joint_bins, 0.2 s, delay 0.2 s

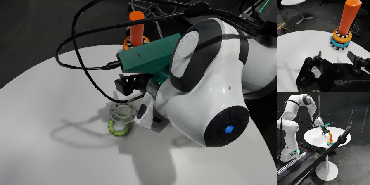R joints 5 33 -6 -114 -53 120 -31, 531 -165 96, -18 -74 -65, -95 29 -7, 88. Camera 729 62 573, -30 -32 -90, -75 66 1

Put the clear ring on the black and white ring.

130 136 131 141 132 128 130 255
